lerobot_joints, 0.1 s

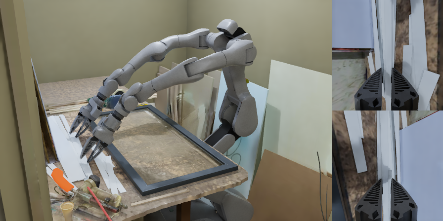R joints 16 -10 -134 -40 44 -15 18, 832 -159 32, 65 4 -76, 76 5 65, 32. L joints -14 14 119 -52 -36 33 -16, 814 150 32, 66 4 -75, -75 -4 -66, 33. Camera 975 1684 816, -32 -88 -34, -94 35 0
{"right_j1.pos": 16.4, "right_j2.pos": -10.0, "right_j3.pos": -134.0, "right_j4.pos": -39.7, "right_j5.pos": 43.9, "right_j6.pos": -15.3, "right_j7.pos": 18.3, "right_grip.pos": 26, "left_j1.pos": -14.3, "left_j2.pos": 14.4, "left_j3.pos": 119.3, "left_j4.pos": -51.6, "left_j5.pos": -35.9, "left_j6.pos": 33.4, "left_j7.pos": -15.5, "left_grip.pos": 27}

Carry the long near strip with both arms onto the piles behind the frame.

{"right_j1.pos": 16.7, "right_j2.pos": -10.7, "right_j3.pos": -134.0, "right_j4.pos": -41.2, "right_j5.pos": 44.1, "right_j6.pos": -15.6, "right_j7.pos": 17.1, "right_grip.pos": 31, "left_j1.pos": -14.1, "left_j2.pos": 13.7, "left_j3.pos": 119.2, "left_j4.pos": -50.7, "left_j5.pos": -36.1, "left_j6.pos": 33.8, "left_j7.pos": -15.8, "left_grip.pos": 32}
